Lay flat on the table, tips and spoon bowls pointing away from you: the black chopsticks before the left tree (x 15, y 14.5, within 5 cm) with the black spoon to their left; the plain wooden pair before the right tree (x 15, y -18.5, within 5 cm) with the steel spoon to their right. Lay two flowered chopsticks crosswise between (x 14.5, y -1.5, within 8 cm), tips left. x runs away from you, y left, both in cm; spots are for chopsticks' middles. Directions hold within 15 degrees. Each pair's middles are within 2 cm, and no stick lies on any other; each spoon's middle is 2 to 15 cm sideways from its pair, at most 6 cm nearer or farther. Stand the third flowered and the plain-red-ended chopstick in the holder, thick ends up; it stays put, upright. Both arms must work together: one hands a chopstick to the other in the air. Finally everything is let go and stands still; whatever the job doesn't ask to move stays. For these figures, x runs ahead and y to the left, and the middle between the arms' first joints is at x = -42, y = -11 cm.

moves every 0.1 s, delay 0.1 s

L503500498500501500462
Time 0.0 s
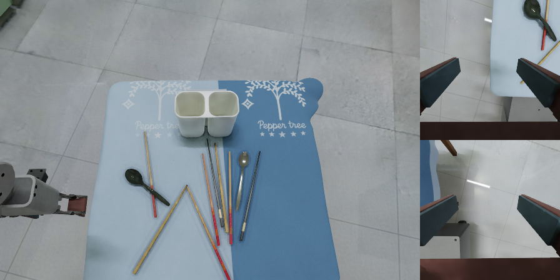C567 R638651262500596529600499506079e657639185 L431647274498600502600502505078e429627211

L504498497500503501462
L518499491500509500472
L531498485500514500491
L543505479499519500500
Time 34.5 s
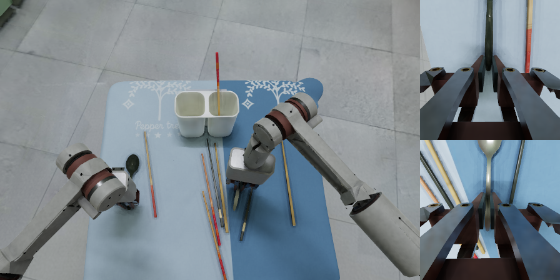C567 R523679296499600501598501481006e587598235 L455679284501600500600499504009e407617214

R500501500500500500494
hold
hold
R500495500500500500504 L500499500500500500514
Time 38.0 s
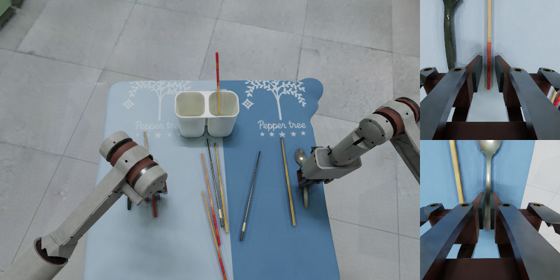C567 R564679298499600500600501503006e619617232 L469679289501600500598499521019e421619220

hold
hold
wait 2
L500501500500500500481
L500501500500500500481
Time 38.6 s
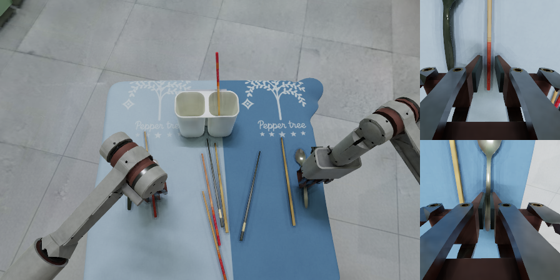C567 R564679298499600500600501503006e619617232 L469679289501600500598499521011e421619219

L500500500500500500490
hold
hold
hold
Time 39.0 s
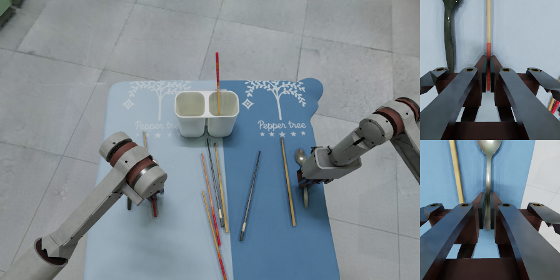C567 R564679298499600500600501503006e619617232 L469679289501600500598499521004e421619220

R500500500500500500514 L500495499
R500500500500500500508 L500489500500500500504
R500489500 L501467503500499499500
R499479500 L502448504499497498500
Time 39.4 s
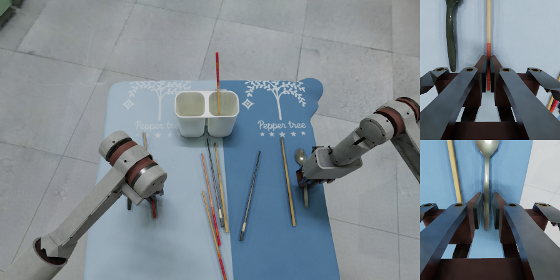C567 R565678297500600500600501503014e619616232 L469673288501600498598500521004e422617222

R492474499500499502500 L507437517495489490500
R486471497500499504500 L511433528492481483500
R467482489500499511500 L515431538489474477500
R449495483500498516500e483515482 L517431544486470473500e526464530
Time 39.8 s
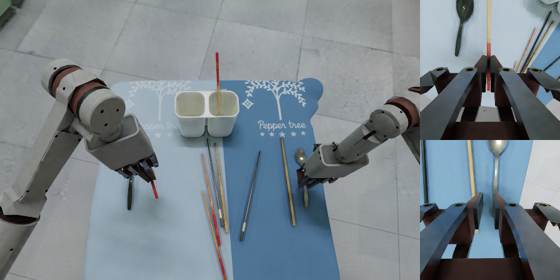C567 R557667295490600500599510504014e617617231 L473645299526596491586481548004e426606233

R441501478499497518500e479517476 L517430546485468472500e523463527
R435502475499497520500 L519430545485467471500
R437500476499497520500 L518432544485468471500
R439501476498497519500 L517434543485468471500
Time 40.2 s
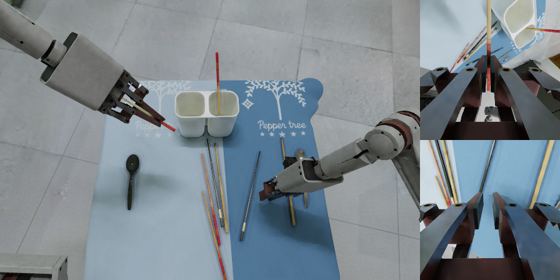C567 R530668284462593497592538508014e610622222 L480616318569572495539469587004e434595242

R453504482499498514500 L517449542485468471500
R466505487499499509500 L518463542485469471500
R480508492499499504500 L519481541484469472500
R489511497e502501500 L519495541484468471500
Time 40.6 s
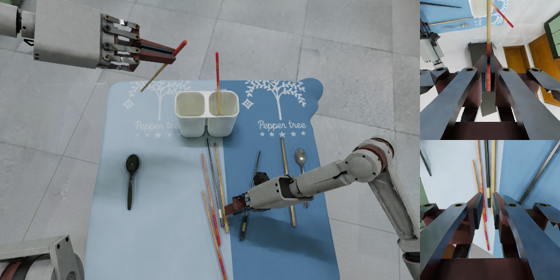C567 R514670278448585494585552509014e606626216 L487598338589538524480486597004e443596240

R493510499e505500503 L518501535486472474500
R495510499 L516504529488476478500
R497506501 L511509516493485486500
R498503500 L506516504496493493500
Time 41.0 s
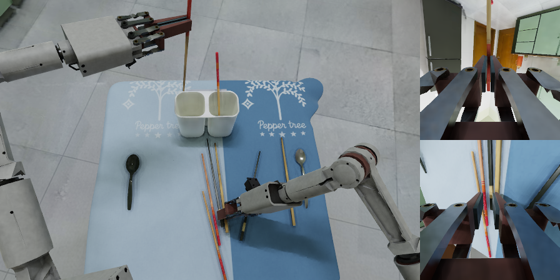C567 R512675277449586494585552509014e606626216 L495600350585515551448514584004e458608232

L502530497498497497500e494521483
Re507500503 L500542491e486525481
Re509500504 L498553489
L498553489
